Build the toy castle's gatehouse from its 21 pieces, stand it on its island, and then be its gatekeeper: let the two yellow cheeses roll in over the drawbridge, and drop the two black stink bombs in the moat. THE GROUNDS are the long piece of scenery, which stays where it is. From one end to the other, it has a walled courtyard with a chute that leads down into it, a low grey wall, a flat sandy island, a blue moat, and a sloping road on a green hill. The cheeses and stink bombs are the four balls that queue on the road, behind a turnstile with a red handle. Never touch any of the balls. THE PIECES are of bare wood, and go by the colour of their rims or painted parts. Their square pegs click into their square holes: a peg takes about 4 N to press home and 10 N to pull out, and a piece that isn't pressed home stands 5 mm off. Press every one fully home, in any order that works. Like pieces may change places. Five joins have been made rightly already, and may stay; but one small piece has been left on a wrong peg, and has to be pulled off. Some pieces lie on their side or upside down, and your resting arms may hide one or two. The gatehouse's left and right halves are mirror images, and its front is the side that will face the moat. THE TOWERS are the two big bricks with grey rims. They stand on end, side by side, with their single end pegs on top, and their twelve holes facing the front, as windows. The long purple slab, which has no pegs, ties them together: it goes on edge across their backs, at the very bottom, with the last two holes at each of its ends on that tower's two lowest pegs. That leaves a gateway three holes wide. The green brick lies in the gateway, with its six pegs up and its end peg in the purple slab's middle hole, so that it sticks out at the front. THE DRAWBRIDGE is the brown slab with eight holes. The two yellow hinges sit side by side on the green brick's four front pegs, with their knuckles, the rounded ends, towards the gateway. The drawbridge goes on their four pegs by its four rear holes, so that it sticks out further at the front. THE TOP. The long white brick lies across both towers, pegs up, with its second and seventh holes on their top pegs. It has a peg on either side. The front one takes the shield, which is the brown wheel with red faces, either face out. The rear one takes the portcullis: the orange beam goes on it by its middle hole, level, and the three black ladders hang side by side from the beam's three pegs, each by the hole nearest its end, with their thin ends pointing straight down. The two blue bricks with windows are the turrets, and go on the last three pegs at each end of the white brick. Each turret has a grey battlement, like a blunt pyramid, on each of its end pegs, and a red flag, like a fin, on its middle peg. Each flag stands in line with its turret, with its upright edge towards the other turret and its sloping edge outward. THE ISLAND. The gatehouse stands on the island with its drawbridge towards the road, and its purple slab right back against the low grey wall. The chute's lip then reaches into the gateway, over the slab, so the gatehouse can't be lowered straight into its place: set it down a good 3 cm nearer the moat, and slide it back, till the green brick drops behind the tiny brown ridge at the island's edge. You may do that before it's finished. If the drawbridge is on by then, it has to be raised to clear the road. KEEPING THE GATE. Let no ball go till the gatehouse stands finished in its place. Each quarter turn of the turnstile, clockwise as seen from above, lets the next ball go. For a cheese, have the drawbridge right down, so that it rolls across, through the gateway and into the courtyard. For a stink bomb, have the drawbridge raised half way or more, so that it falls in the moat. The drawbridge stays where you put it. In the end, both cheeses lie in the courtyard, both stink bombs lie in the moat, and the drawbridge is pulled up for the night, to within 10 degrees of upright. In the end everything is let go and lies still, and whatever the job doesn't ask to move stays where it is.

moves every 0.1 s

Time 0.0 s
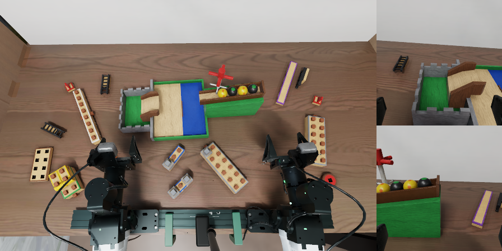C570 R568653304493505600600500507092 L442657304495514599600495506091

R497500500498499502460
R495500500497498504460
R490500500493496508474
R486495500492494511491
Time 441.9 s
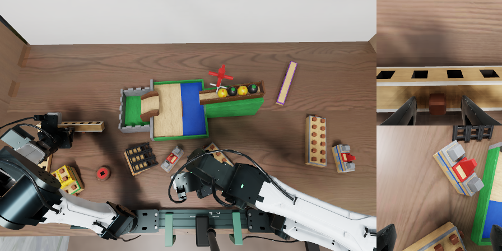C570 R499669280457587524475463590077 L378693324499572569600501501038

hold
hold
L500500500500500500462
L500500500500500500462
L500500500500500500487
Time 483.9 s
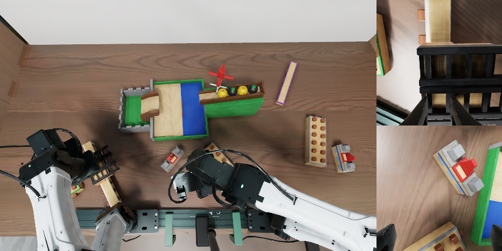C570 R499669280457587524475463590077 L416672282490598515585501553019

L501511500501501501490
L503513497
L504511495
L503509495
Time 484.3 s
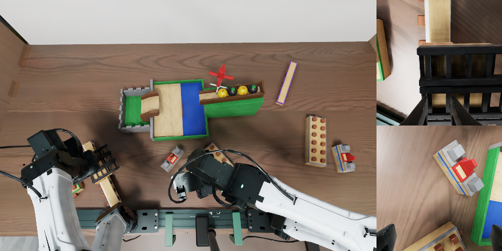C570 R499669280457587524475463590077 L416673283489598516585501553019

L503509496
L503509496
L503509496
L503509495
L504509495
L504509496
L503509496
L503509495
L503509495
L503509496
L504509496
L504509496
L503509495
L503509495
L503509495
L503509496
L503509496
L503509496
L503509496
L504509496
L503507496
L501504497
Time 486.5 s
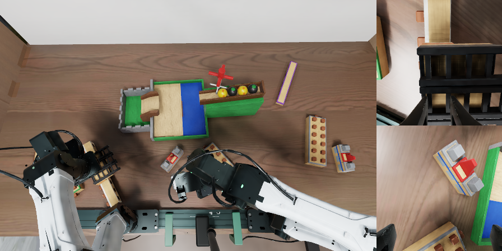C570 R499669280457587524475463590077 L416674282489598516585501553019

L501503498
L501503498
L501503498
L501503498
L501503498
L500502498
L500502499
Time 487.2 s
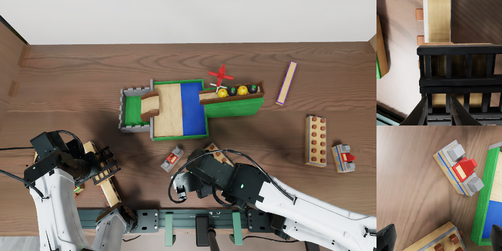C570 R499669280457587524475463590077 L417675282489598515585501553019

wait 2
L500503499
L500505500499501501490
L500504499
L500502499
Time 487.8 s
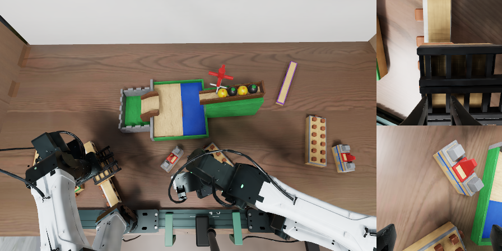C570 R499669280457587524475463590077 L417676282489598515585501553019

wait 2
L500502500
L501503499498501499490
L501505499
L501505499497501498490
L501505499
